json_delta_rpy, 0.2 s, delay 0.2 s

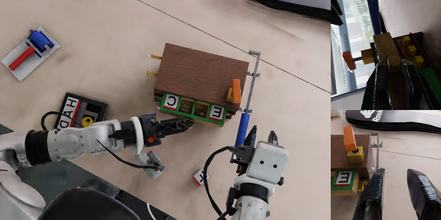R 307 -131 161, 89 21 -40, 23 -97 2, 28. L 267 -5 96, 65 -73 -23, -7 25 -97, 14. Camera 146 -27 832, 17 10 -98, 50 -87 0

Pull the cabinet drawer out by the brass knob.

{"left": {"position": {"x": -9.9, "y": -2.6, "z": 0.0}, "grip": 0.00}}
